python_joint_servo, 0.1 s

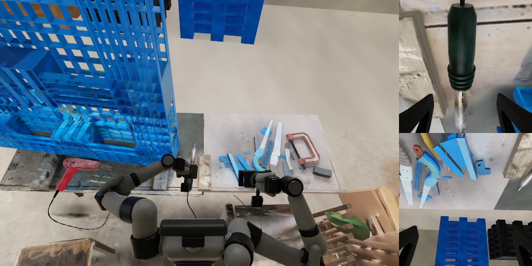R joints 51 80 113 -139 23 -68 -91, 276 -246 335, 55 2 -84, -1 100 1, 89. L joints -38 44 -55 -119 -57 -36 -77, 385 41 107, 20 -4 -98, 7 100 -3, 60. Camera -133 -11 1250, 57 -1 -82, 1 -100 1
right.servo_j([0.889, 1.389, 1.971, -2.422, 0.400, -1.182, -1.596])
right.gripper.move(0.089)
left.servo_j([-0.670, 0.763, -0.955, -2.073, -0.991, -0.629, -1.340])
left.gripper.move(0.060)

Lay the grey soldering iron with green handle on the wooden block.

left.servo_j([-0.658, 0.750, -0.958, -2.062, -1.020, -0.643, -1.318])
